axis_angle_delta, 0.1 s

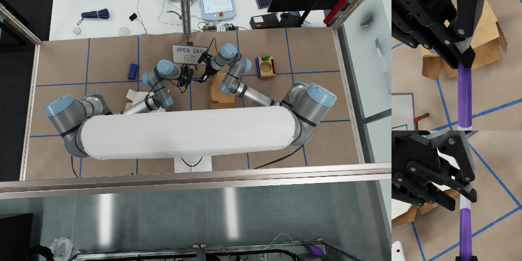R 440 -84 304, -10 47 -88, 82 -46 -34, 15. L 470 4 280, 21 -36 -91, -88 33 -33, 40. Camera -189 -24 1645, 22 0 -98, -6 -100 -1

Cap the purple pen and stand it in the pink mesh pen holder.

right position: -1.9 -3.7 0.5; rotation: -0.88 0.47 -0.04 1.7; gripper: 0.0
left position: -3.7 4.1 1.7; rotation: 0.50 0.42 0.76 1.9; gripper: 4.0
